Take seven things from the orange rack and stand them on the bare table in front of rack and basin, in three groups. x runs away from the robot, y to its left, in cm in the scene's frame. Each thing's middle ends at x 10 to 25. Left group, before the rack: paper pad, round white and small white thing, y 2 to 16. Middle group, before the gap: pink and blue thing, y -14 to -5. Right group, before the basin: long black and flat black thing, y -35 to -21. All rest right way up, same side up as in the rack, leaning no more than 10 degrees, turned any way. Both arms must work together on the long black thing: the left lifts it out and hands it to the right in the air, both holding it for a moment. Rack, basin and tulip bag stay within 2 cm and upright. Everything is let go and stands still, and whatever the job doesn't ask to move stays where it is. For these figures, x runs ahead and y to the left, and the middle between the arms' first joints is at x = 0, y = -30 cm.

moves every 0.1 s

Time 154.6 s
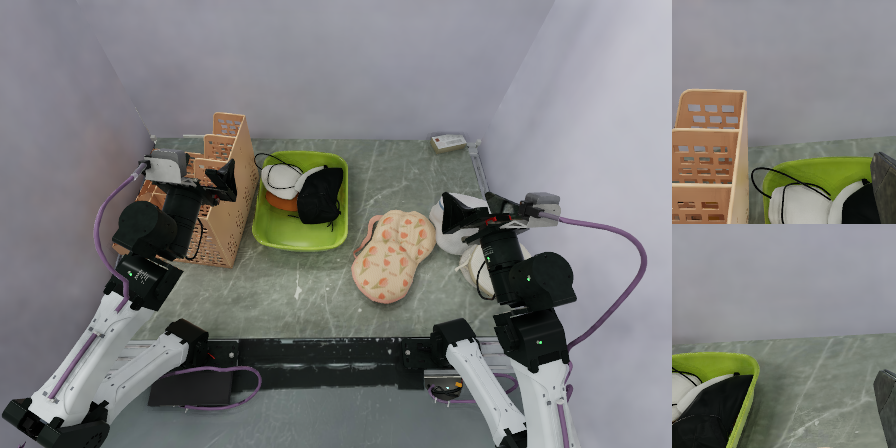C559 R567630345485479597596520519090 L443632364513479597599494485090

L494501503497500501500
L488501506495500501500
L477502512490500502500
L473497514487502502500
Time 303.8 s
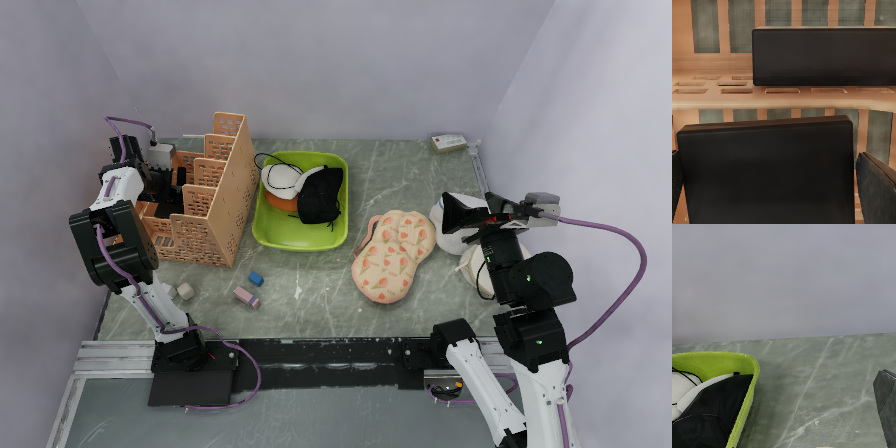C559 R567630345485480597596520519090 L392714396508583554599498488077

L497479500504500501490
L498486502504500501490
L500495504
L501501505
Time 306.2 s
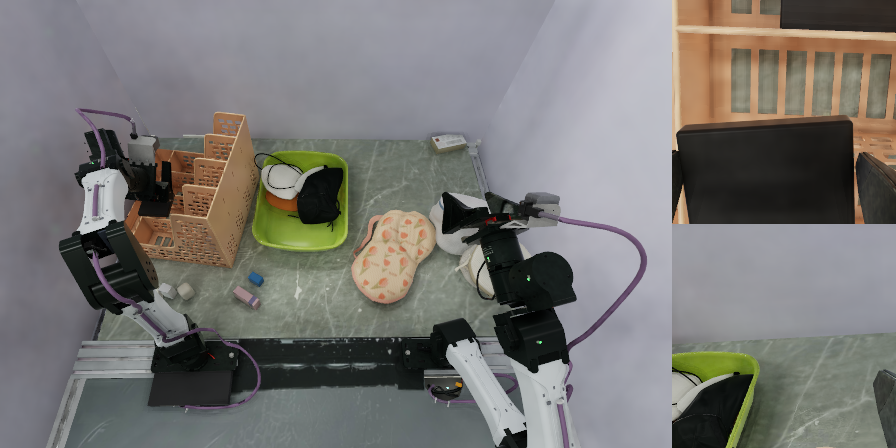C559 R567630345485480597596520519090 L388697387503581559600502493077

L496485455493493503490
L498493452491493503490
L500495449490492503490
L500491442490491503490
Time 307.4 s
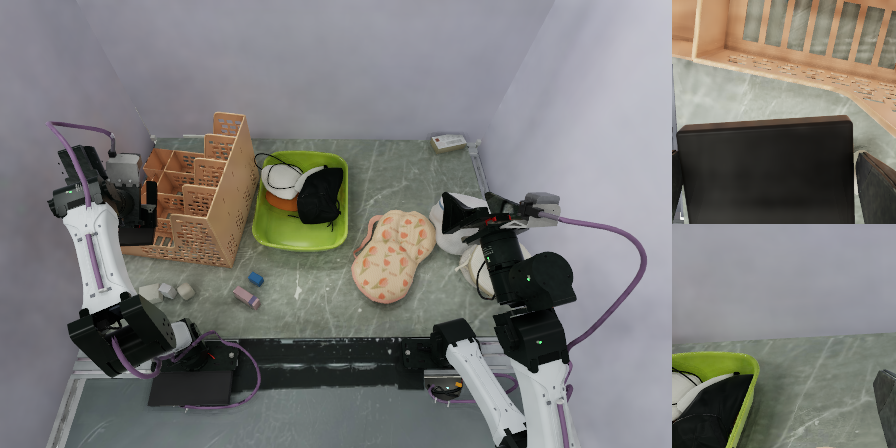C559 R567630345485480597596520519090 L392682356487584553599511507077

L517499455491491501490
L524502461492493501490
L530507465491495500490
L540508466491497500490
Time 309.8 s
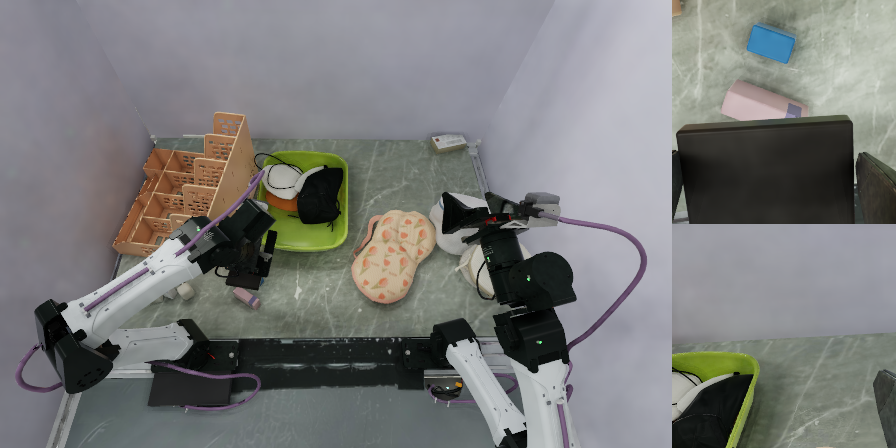C559 R567630345485480597596520519090 L457695338504588548598506481077

L518524503505492501490
L517524506506490500490
L518525507507488498490
L522531506507487498490
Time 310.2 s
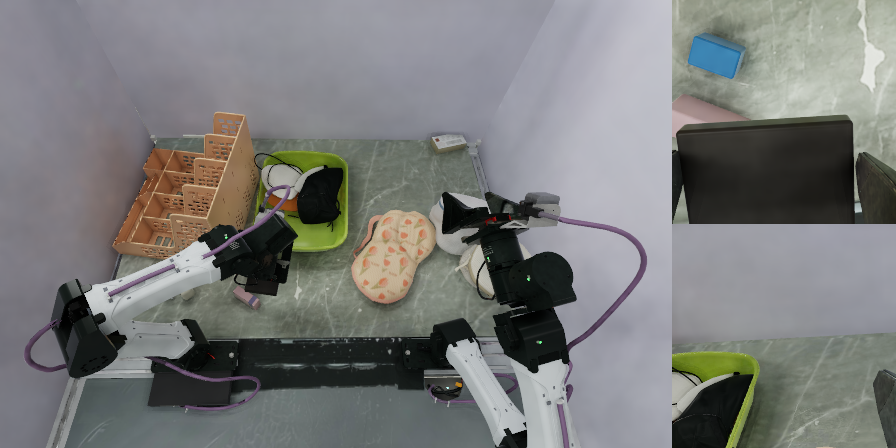C559 R567630345485480597596520519090 L466703337505587549599504483077

L515526505506489499490
L514526506507488498490
L514527507508487497490
L517535505508486497490
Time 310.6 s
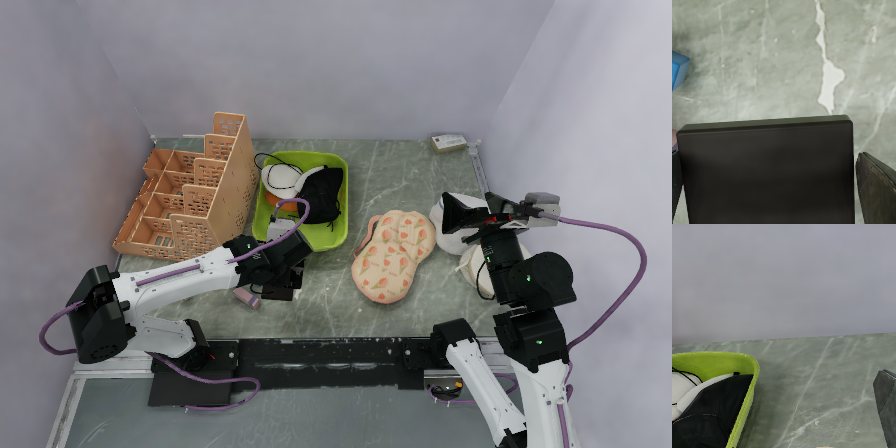C559 R567630345485480597596520519090 L474712336505586550599500489077

L516541504508486498490
L511538506508486497490
L506529508508487497490
L501523509508490498490
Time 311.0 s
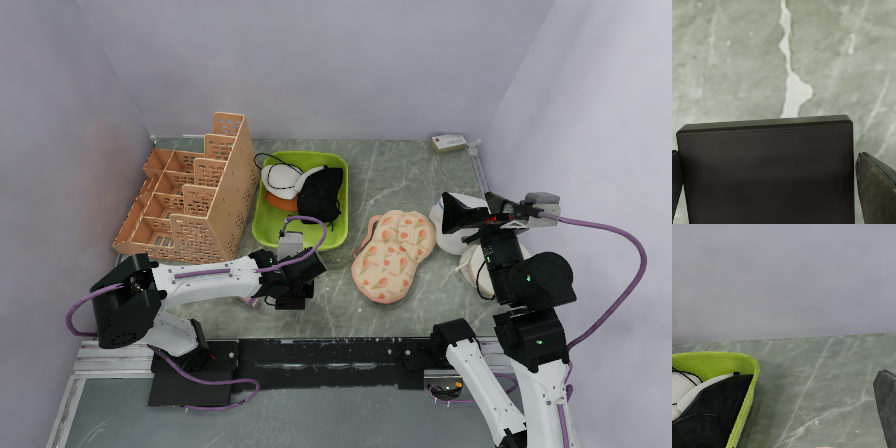C559 R567630345485480597596520519090 L480724335504586551600497496077

L498520510508492499490
L494520509507494501490
L491515507506495502490
L491512507506495503490
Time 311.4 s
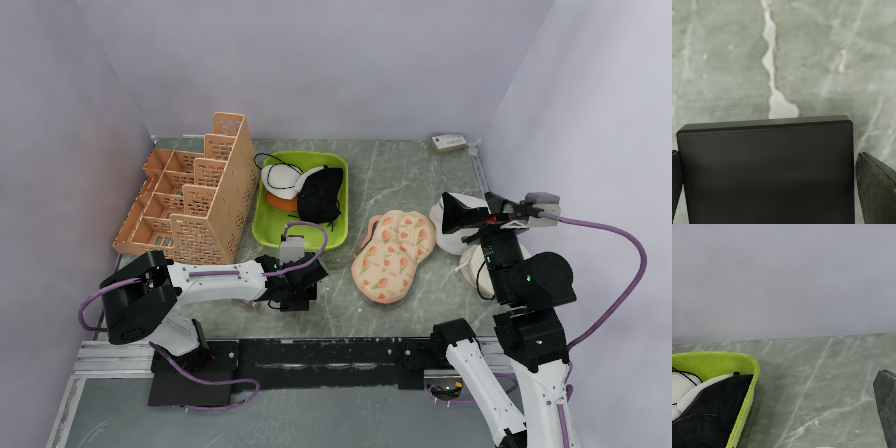C559 R567630345485480597596520519090 L481729336506585553600494498077

L490510507506495503490
L489512506505495504490
L487513505505496505490
L487512505505496505490
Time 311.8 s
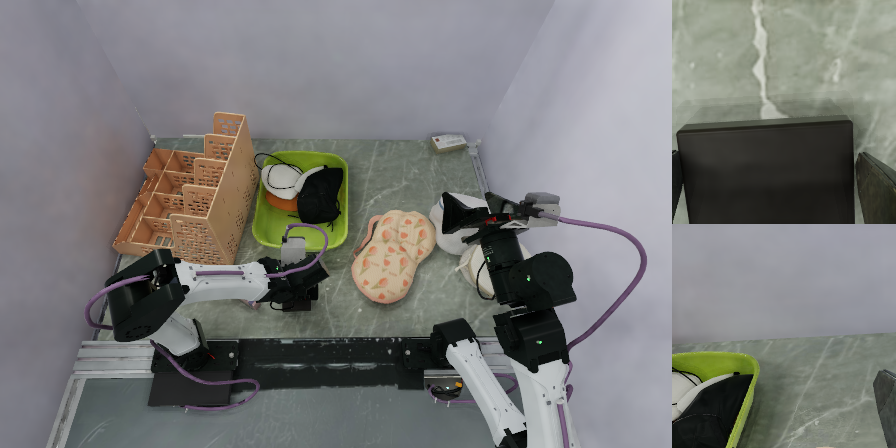C559 R567630345485480597596520519090 L482731337506584553600494499077

L487512505505496504490
L487509505505496504490
L487507504505496505490
L487504504504496505490
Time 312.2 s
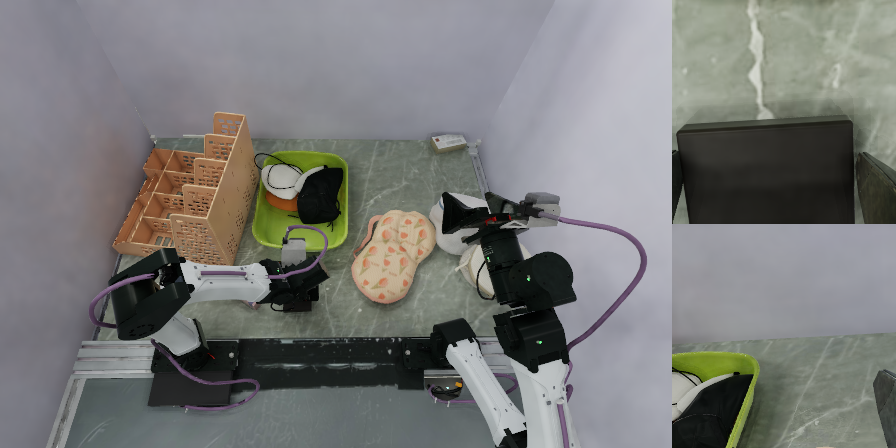C559 R567630345485480597596520519090 L483733337506584554600493499077

L486504504504496505490
L486504504504496505490
L486504504504496505490
L486504503503496505490
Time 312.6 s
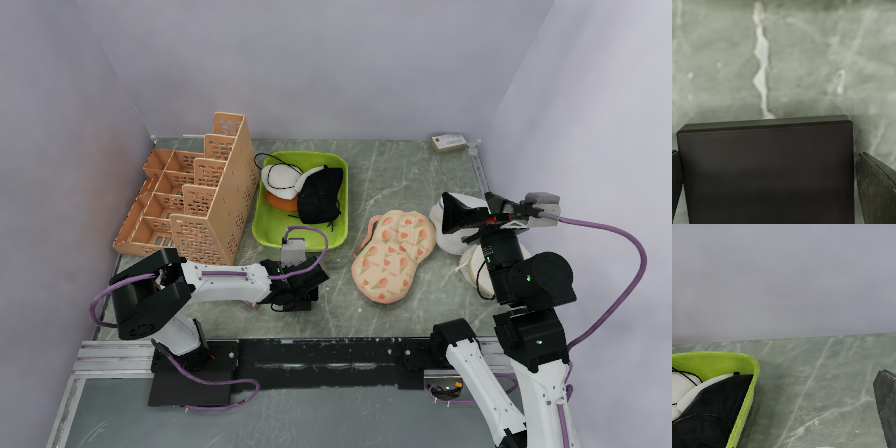C559 R567630345485480597596520519090 L482733338505583556600494500077

L488504502502497504490
L490503500501498504490
L492503499500499503490
L493503498
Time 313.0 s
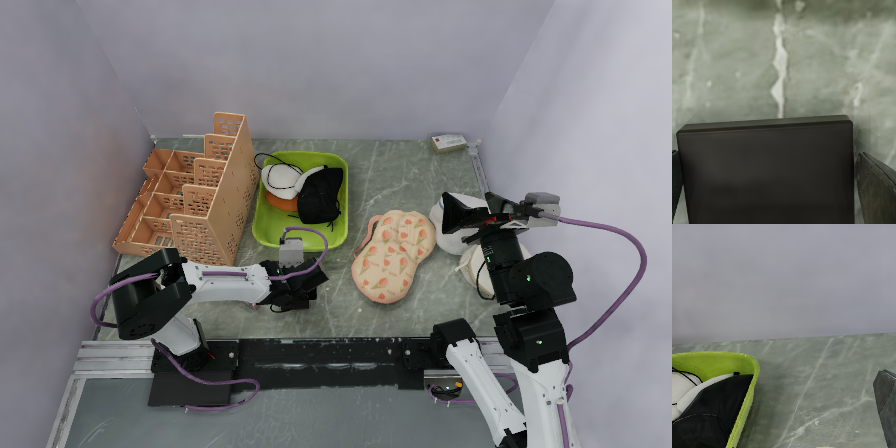C559 R567630345485480597596520519090 L480734338502582558600496502077

L495503497
L496502497
L496502497
L496502497
L497502497
L498502497
L498502497
L497502498
L498502498
L498502498
L498502497
L498502498
L498502498
L498502498
L498502498499501501514
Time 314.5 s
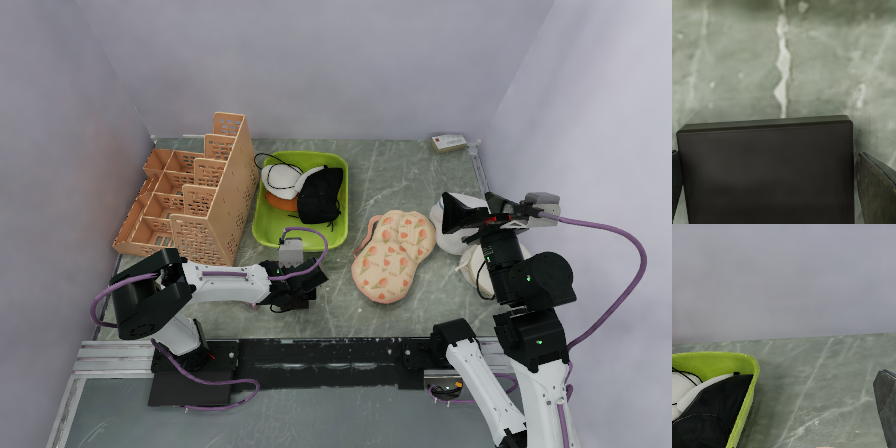C559 R567630345485480597596520519090 L480734338502581558600496503077

L498502498499501501514
L498501498499500501513
L507496502
L508496502
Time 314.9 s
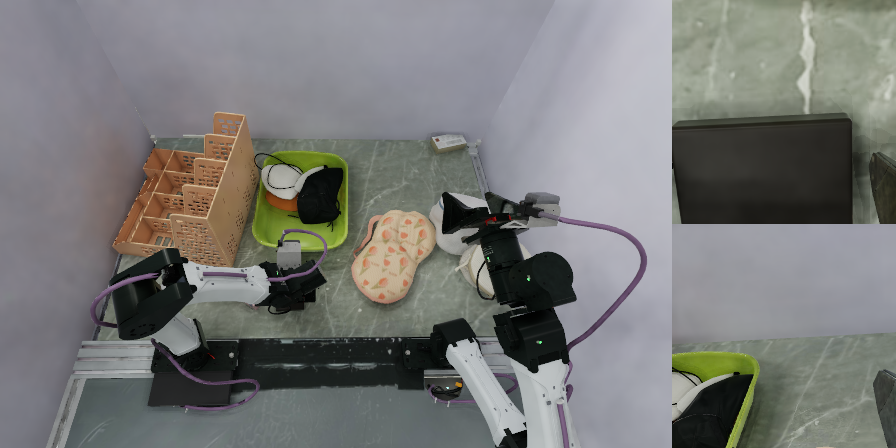C559 R567630345485480597596520519090 L478735337499582557600499502089

L507496503
L507496503
L509487503
L511478503501500497500
L507462505500499497500
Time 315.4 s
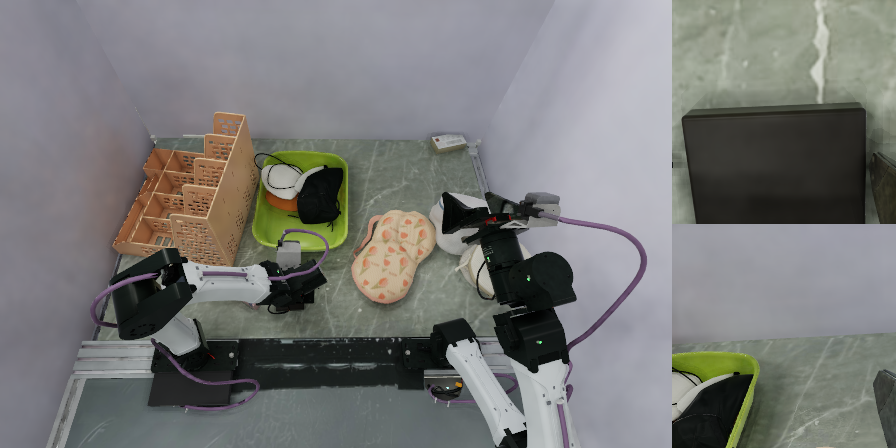C559 R567630345485480597596520519090 L477734336497584554600503502089

L504448508501499496500
L491434511500497496494
L477427512499496497494
L461429511497494500484
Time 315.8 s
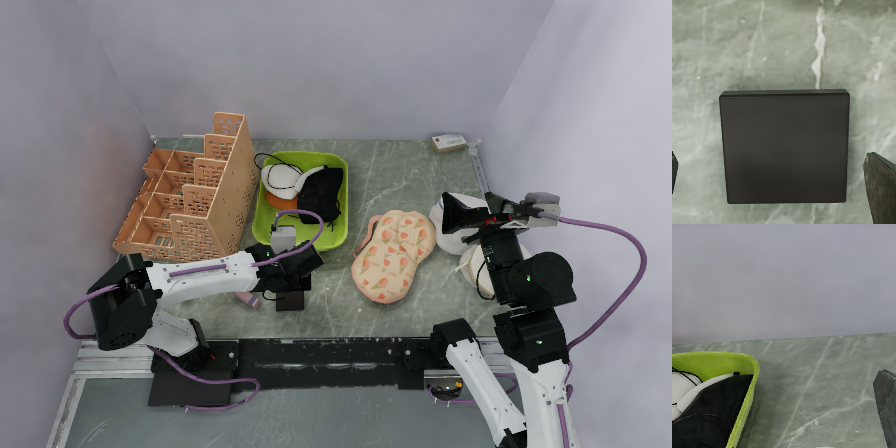C559 R567630345485480597596520519090 L475720338497585552600500505084

L452433508496494502488
L444440504496493503481
L441444501496492502488
L438448499496490502481
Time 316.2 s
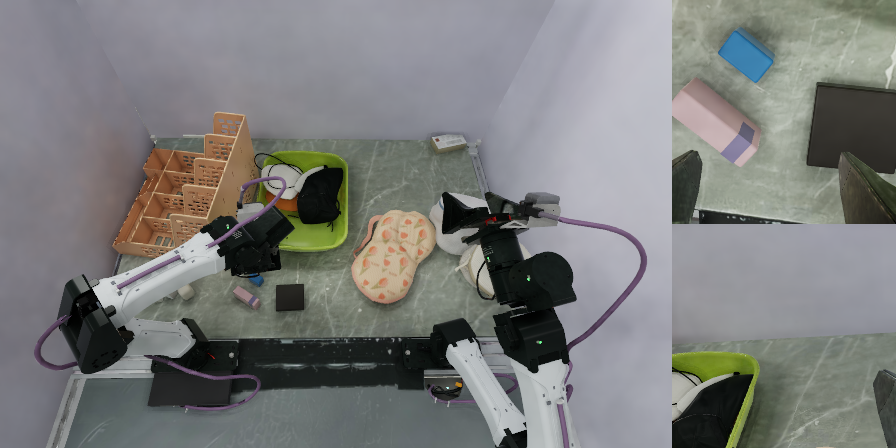C559 R567630345485480597596520519090 L457700340489588546598502519060

L438449498497489501489
L445457497498490501481
L451464495500492500488
L457469495500493500492
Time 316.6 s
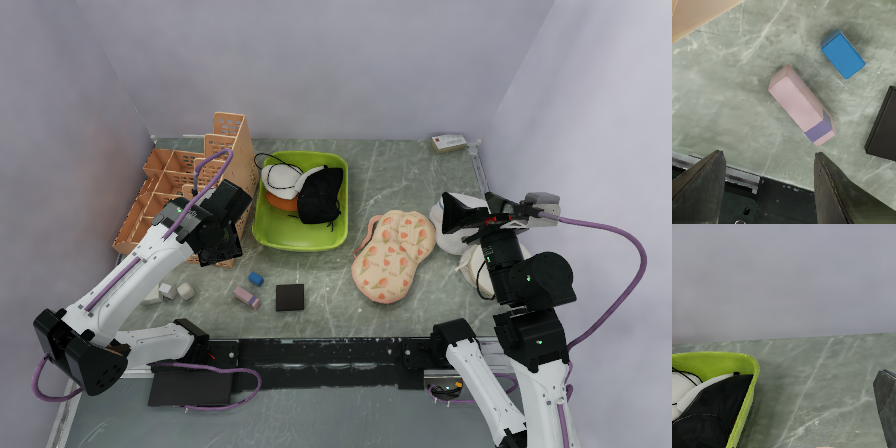C559 R567630345485480597596520519090 L440689339482590539594504534039

L470475497502496500500
L470475500503495500489
L468476501503494500489
L460474502504490500492
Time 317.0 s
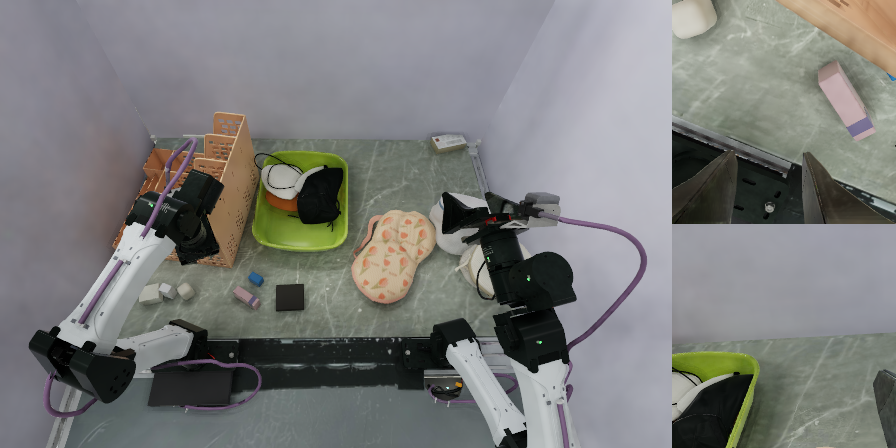C559 R567630345485480597596520519090 L429685337477592533589506544029

L468476503505493500500
L468478503505494501488
L466479505505494502488
L457478507505491502491
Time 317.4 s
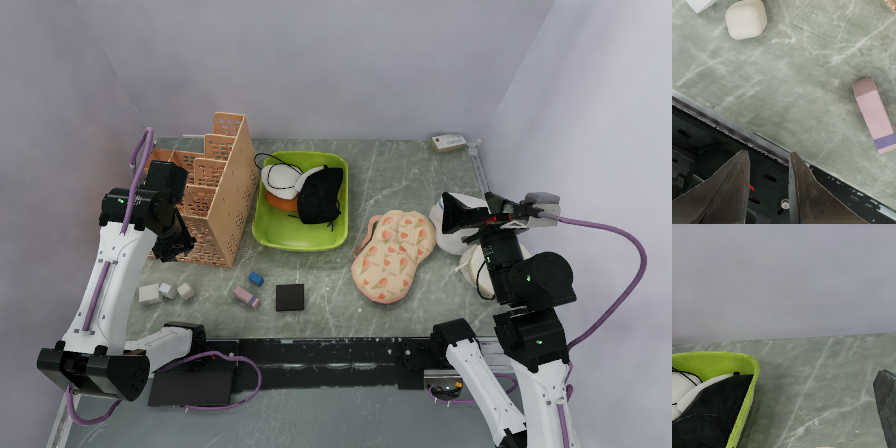C559 R567630345485480597596520519090 L418681336473592528583507556017

L466481508505494503500
L466485513503495502491
L465487516503495502491
L456486520503491502494
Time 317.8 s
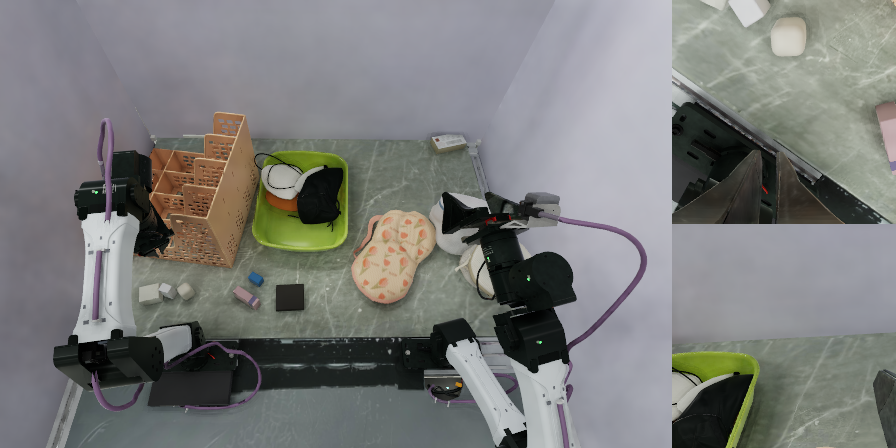C559 R567630345485480597596520519090 L407679336470593521575509565006

L464487518504494502500
L469490528506496502494
L471494536506496501495
L467497545506494500500
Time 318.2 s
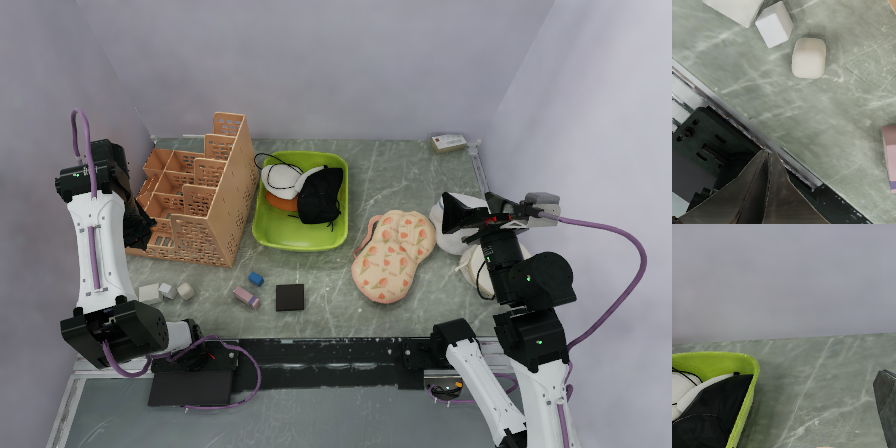C559 R567630345485480597596520519090 L400679339471595514570511570000

L471496540508495501500
L477497543509496501500
L482498546510496501500
L482501554510494501500
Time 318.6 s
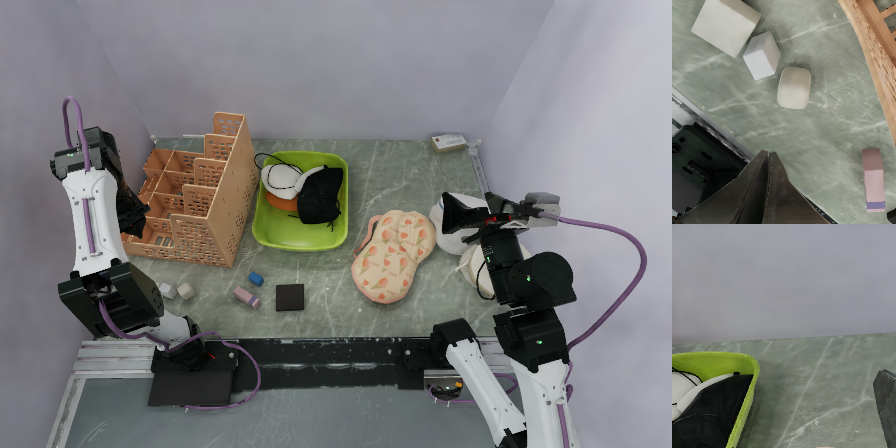C559 R567630345485480597596520519090 L393682349475596509566510574000

L483502547509494501500
L487504547510493501500
L490502549511493501500
L490504556511492501500
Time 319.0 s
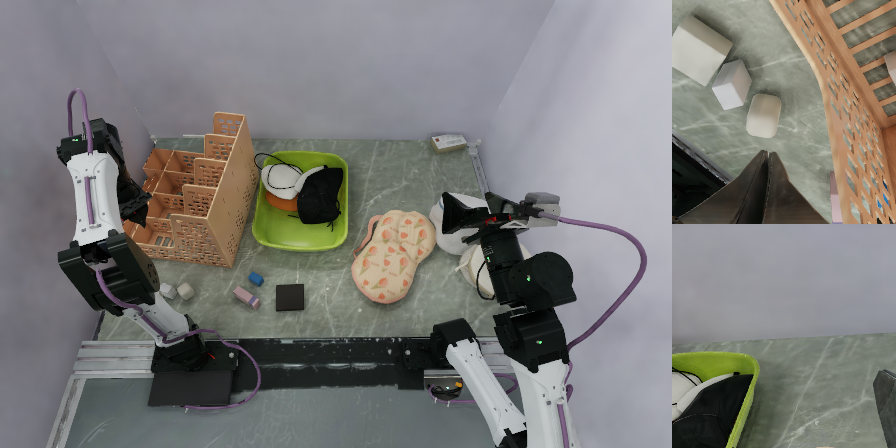C559 R567630345485480597596520519090 L391687359478597506562509578000

L491503549511494502500
L493506550510494502500
L495505550511493502500
L494507557511492502500
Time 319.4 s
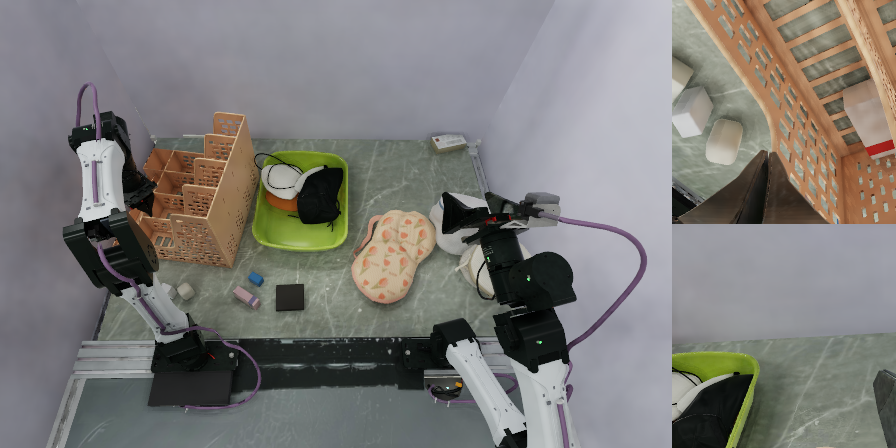C559 R567630345485480597596520519090 L390692368479598505558508581000

L495505548511493502500
L495507547510492502500
L495507548511491502500
L494509556512491502500
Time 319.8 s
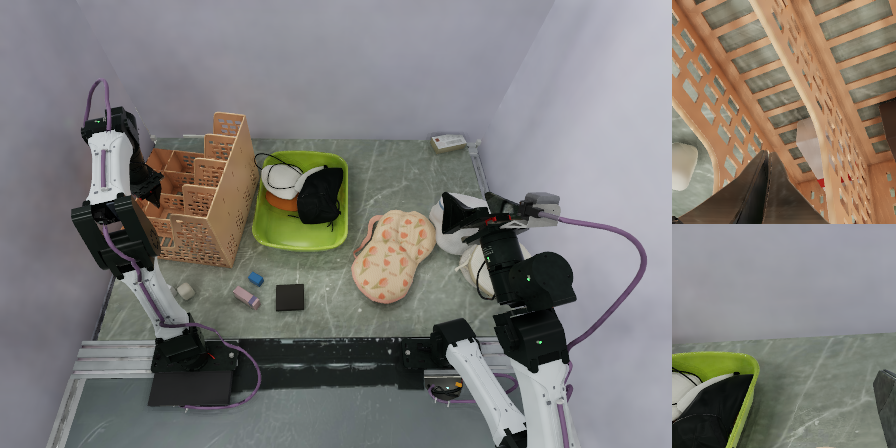C559 R567630345485480597596520519090 L390699380481598504552507585000

L495507547511493502500
L494509546511492502500
L494509547511491503500
L493512554512490503500
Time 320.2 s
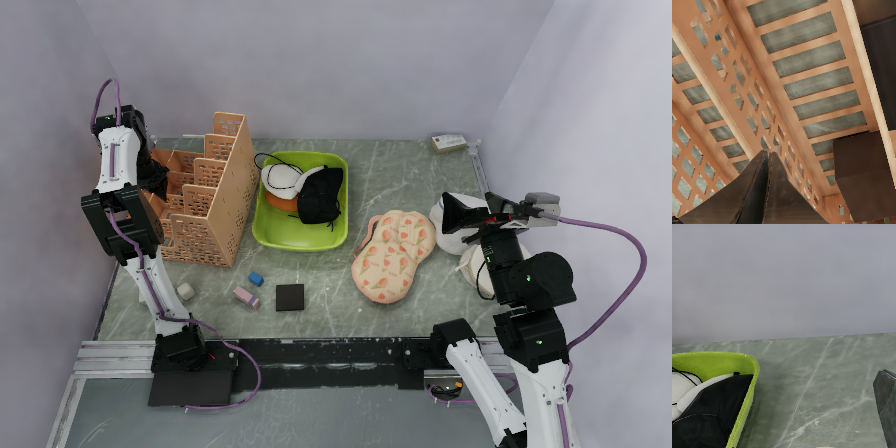C559 R567630345485480597596520519090 L389705390481598504546505589000

L494509546511492503500
L494511541511492503500
L493507538511492503500
L492505540512492504500
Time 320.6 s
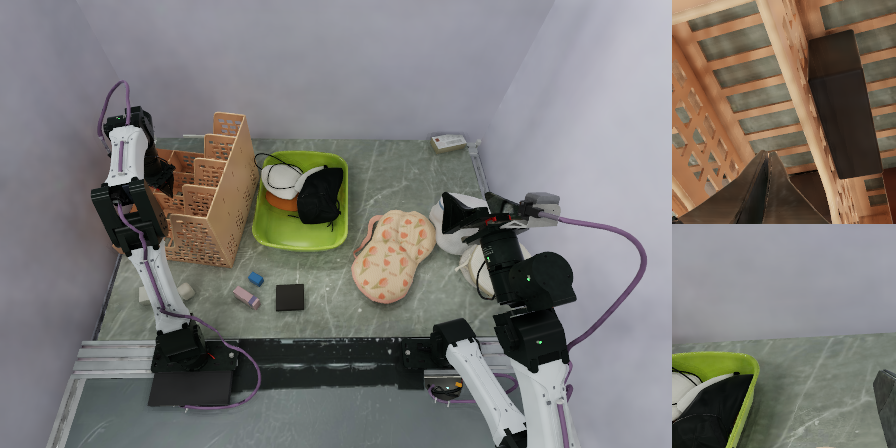C559 R567630345485480597596520519090 L389712396482598503540504591000

L492504538512494504500
L494504531510495504500
L494502527510496504500
L493501527510497504500
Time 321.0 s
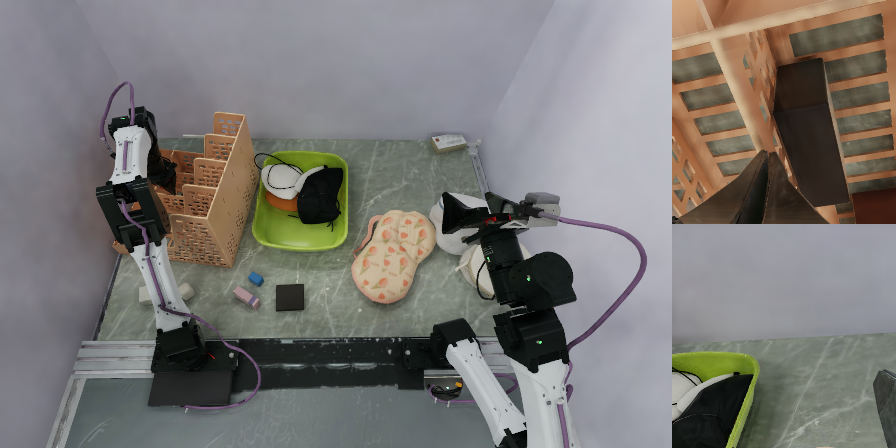C559 R567630345485480597596520519090 L389716401481598505536502593000

L494504526509497504500
L493506526509497504500
L494509526509497504500
L494510525508498504500
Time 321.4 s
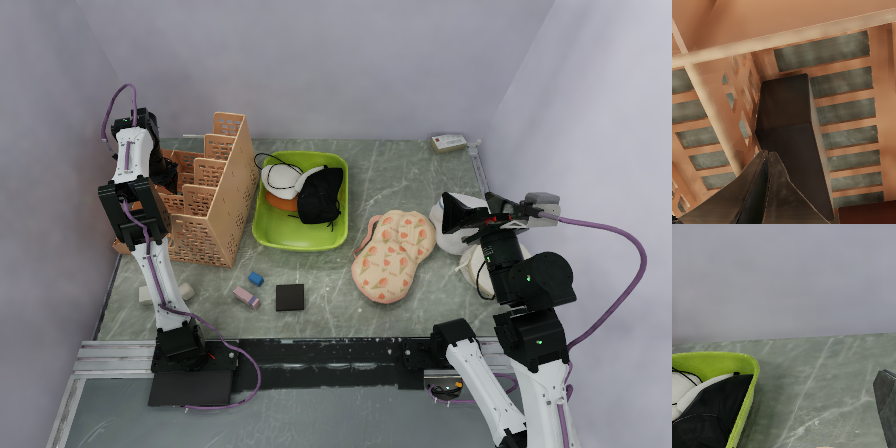C559 R567630345485480597596520519090 L388719404481598506534501594000

L494504522508498504500
L494499519508499504500
L494496517508499504500
L494495516508499504500
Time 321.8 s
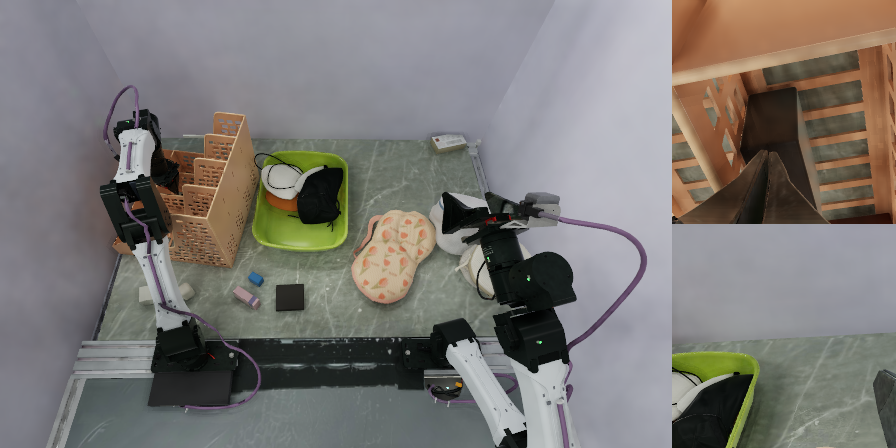C559 R567630345485480597596520519090 L388721406481598507533500594000

L495495515507499504500
L495495514506499503500
L495495513506499503500
L495495512506500503500
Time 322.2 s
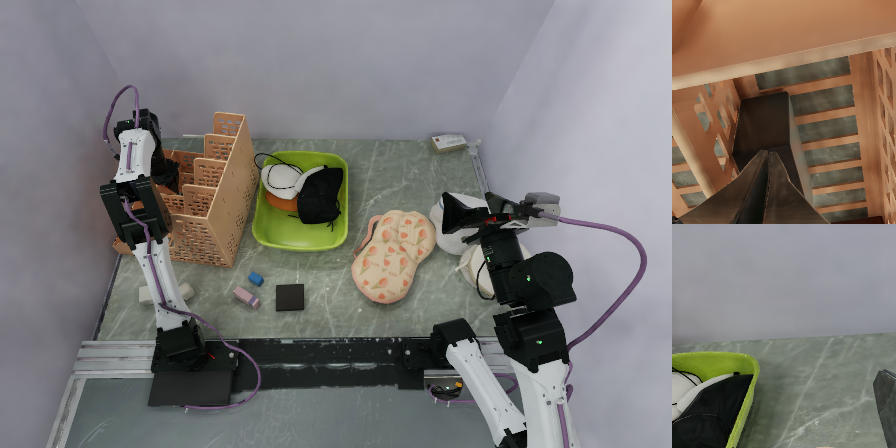C559 R567630345485480597596520519090 L388721407480598509532498595000

L496495510505500503500
L497495506503500503500
L498496502
L498496500
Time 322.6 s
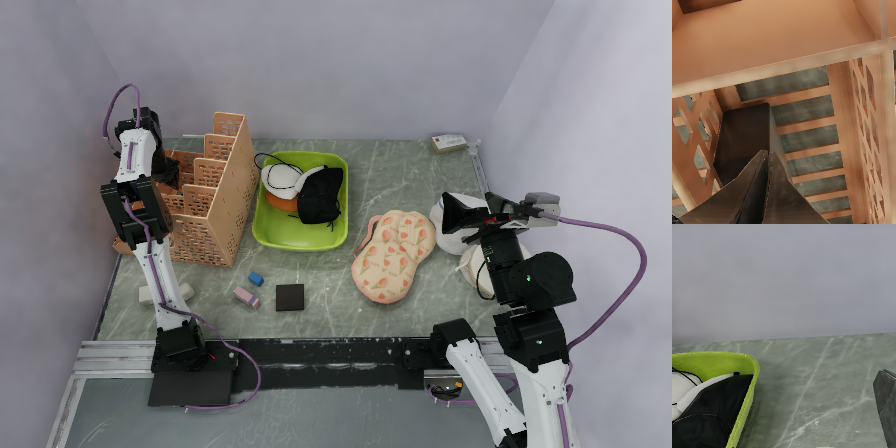C559 R567630345485480597596520519090 L387721409478597512533496594000

L498496499
L499496499
L499497499
L500497499
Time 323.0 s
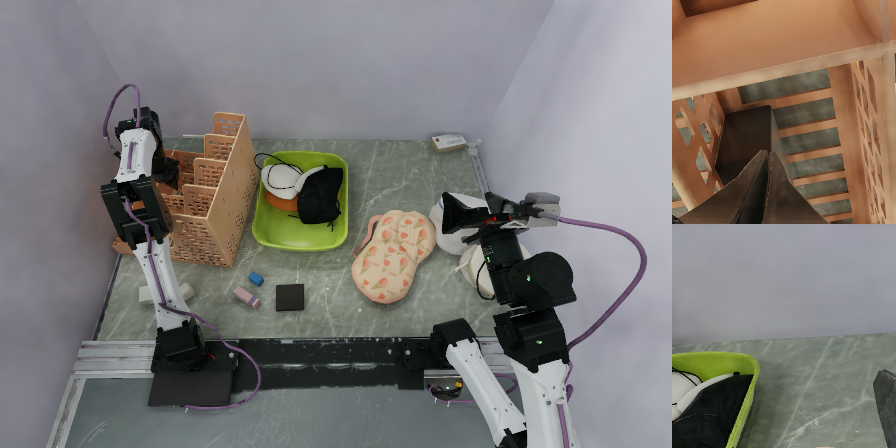C559 R567630345485480597596520519090 L387721409477597512532496595000

L500497499
L500497499
L500497499
L500497499
L500497499
L498503498
L496508496499500501500
L495514495
L494517495498500502500
L495515498
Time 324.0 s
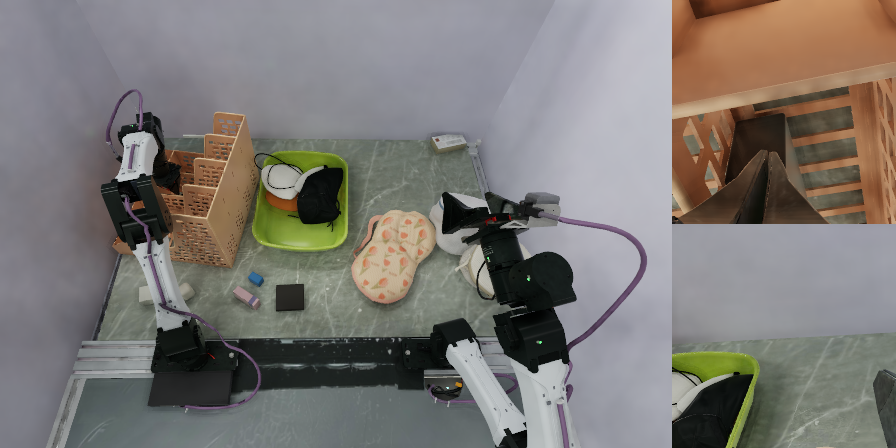C559 R567630345485480597596520519090 L387725407477597509532499595000

L495511501
L496511502500500502500
L497511501
L497510500
